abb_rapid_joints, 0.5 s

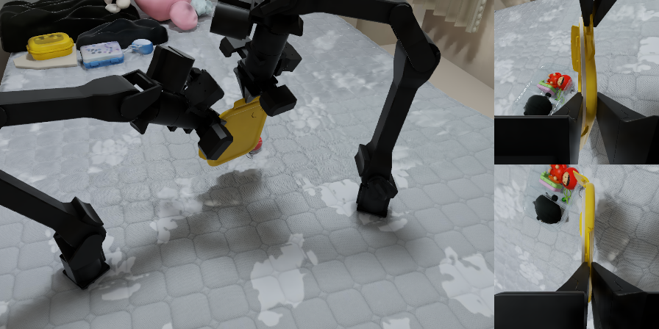R joints 19 84 93 -84 18 141, 143 -57 255, 38 13 -92, -87 -28 -40, 1. L joints -15 59 45 -19 -8 17, 141 4 214, 42 -73 -54, -90 -29 -32, 8. Camera -574 164 680, 75 -23 -62, -29 -96 0
T_ROB_R: MoveAbsJ [18.7,84.1,93.2,-84.2,18.2,140.8], vmax, fine, tool0;
T_ROB_R: g_MoveTo 0.6;
T_ROB_L: MoveAbsJ [-14.8,58.6,45.0,-19.2,-8.3,17.2], vmax, fine, tool0;
T_ROB_L: g_MoveTo 8.1;

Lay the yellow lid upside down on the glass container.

T_ROB_R: MoveAbsJ [18.7,84.0,93.1,-83.9,18.4,140.8], vmax, fine, tool0;
T_ROB_R: g_MoveTo 28.2;
T_ROB_L: MoveAbsJ [-15.0,58.6,45.0,-19.4,-8.1,17.2], vmax, fine, tool0;
T_ROB_L: g_MoveTo 0.0;
